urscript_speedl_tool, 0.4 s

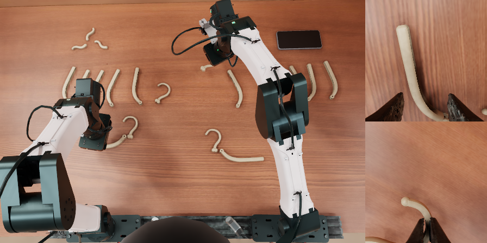R 85 888 516, -13 95 27, 87 -1 49, 7. L -268 881 238, -9 100 -1, 14 2 99, 39. Camera 930, -3 95 31, 100 3 0

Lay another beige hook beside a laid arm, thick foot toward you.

speedl(in_tool([-0.138, -0.006, -0.041, 0.09, -0.10, -0.26]), a=5) # right
rq_move(255) # right
speedl(in_tool([0.017, 0.075, -0.005, -0.01, -0.03, 0.62]), a=5) # left
rq_move(147) # left
